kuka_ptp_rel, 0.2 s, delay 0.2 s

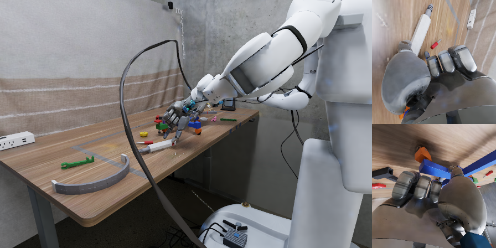R joints -59 -9 -15 -110 -60 -13 37, 547 -40 48, 10 44 -89, -98 21 0, 24, tips -48 -146 233, -46 -178 233, -20 -142 134, 1 -143 131, 21 -149 123. L joints 44 69 47 -131 81 12 -49, 473 259 41, 25 67 -70, 94 -34 1, 47, tips -69 137 220, -69 195 221, -32 149 122, -11 151 120, 9 157 112. Camera -16 916 329, 50 -82 -27, -85 -52 0

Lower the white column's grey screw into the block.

R: GRIP(0.0)
L: PTP_REL {A1 0.14, A2 0.16, A3 0.04, A4 1.00, A5 -0.20, A6 -0.03, A7 1.12}
L: GRIP(49.1)
